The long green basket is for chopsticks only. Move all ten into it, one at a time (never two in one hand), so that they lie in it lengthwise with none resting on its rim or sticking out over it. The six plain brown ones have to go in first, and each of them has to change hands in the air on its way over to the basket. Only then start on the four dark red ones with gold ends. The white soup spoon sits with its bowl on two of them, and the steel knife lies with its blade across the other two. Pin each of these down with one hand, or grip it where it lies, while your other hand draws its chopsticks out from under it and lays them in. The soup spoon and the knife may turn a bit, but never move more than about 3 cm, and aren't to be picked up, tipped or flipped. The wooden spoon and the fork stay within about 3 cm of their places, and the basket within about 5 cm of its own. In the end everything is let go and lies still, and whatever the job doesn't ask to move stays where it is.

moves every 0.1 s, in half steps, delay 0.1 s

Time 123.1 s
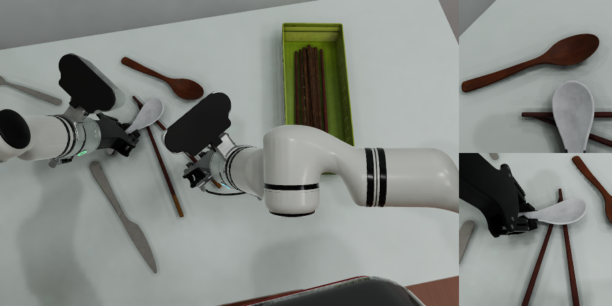C568 R484688320465586537573500568020e565606285 L453694337527586543573511433017e430595256

hold
hold
hold
hold
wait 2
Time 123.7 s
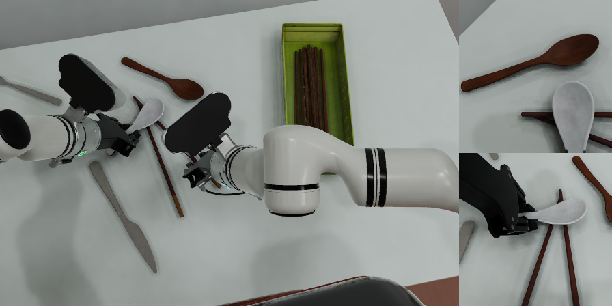C568 R484688320465586537573500568020e565606285 L453694337527586543573510433017e430595256

hold
R498516508
R498532516
R495534513
R488528507
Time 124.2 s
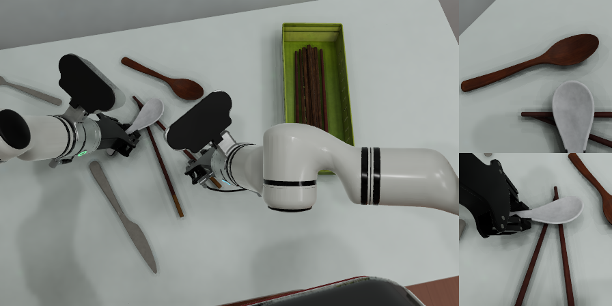C568 R484692322466586537574500568020e564606284 L453694337527586543573510433017e430595256

R487518501e481492503
R490510498e484490506
R494502501500498498491
R500506502499500498491
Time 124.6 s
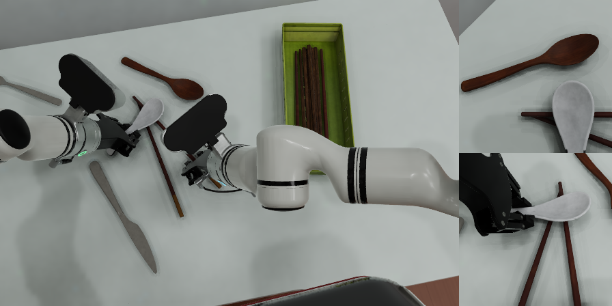C568 R482695323465586537573500568020e561605284 L453694337527586543573510433017e430595256

R499506498498500500482
R497504495500500500487
R498504493500500500495
R497504495500498500495
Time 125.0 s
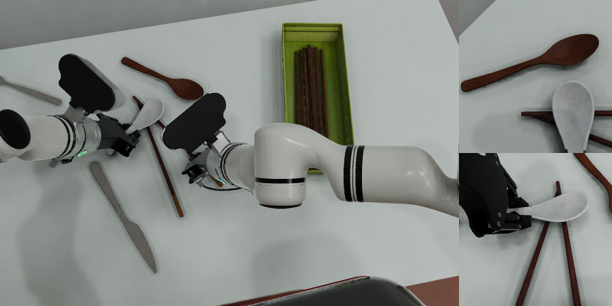C568 R482695324466586537573500568006e560605284 L453694337527586543573510433017e430595256

R513500482498500500495
R527498467
R538500462
R542502463
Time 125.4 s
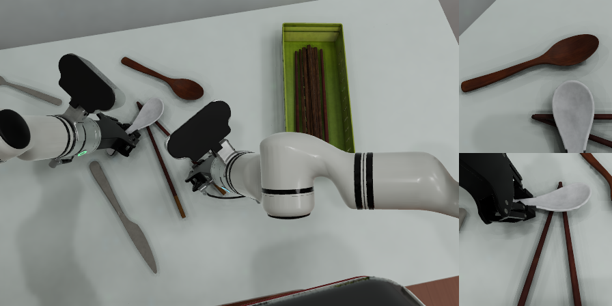C568 R484695320466587536573500568006e563606284 L453694337527586543573510433017e430595256

R543502461e544504496
R543500461e542504496
R542500465
R544500463
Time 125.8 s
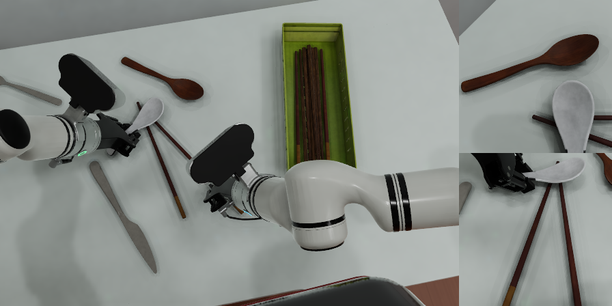C568 R492695311466587536573500568006e572607283 L453694337527586543573510433017e430595256

R537480468
R529458476
R517430490
R513414497
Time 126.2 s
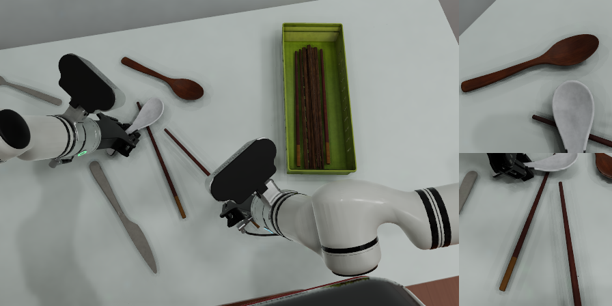C568 R499689305466587536573500568006e578607282 L453694337527586543573510433017e430595256

R526430521502512500495
R544456540502522500495
R541478533500520498495
R541490535500522500495
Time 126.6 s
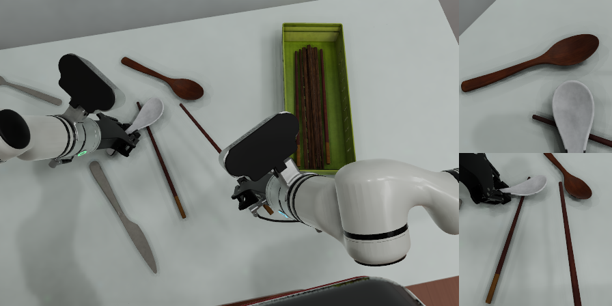C568 R504677309469587540579500561006e582603285 L453694337527586543573510433017e430595256

R548500541500528500495
R546502540500524498495
R546502540500524498495
R551500545500528500495e516510485
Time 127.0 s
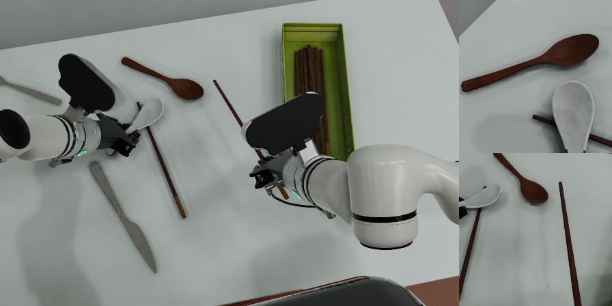C568 R512677316476587544588500547006e585603284 L453694337527586543573510433017e430595256

R548502541500524500495e514510487
R546504538500524500495
R551502543500530500495
R546502538500526498495
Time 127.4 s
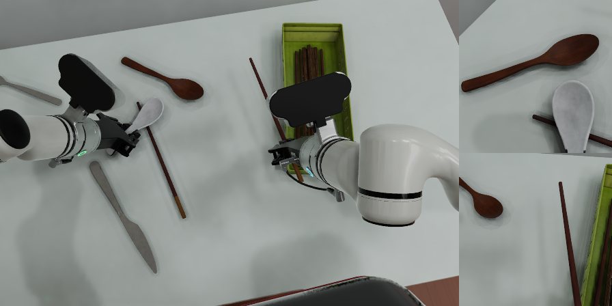C568 R522677325485587548596501530005e587604282 L453694337527586543573510433017e430595256

R539502532500522498495
R537500532500520500495
R534500531500518500495
R529502526500516500495
